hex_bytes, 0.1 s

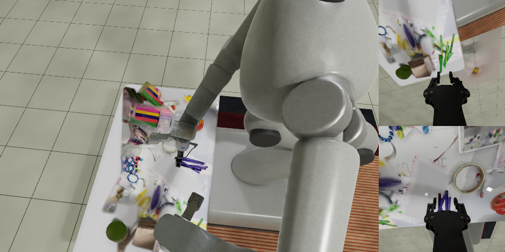R -36 1071 468, -8 100 1, 26 1 97, 55. L -34 946 122, -2 99 10, 89 6 -46, 29. Camera 1100, 0 86 51, 100 0 0

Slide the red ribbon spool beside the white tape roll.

7D48E97877FF81478930080080080080080080094F
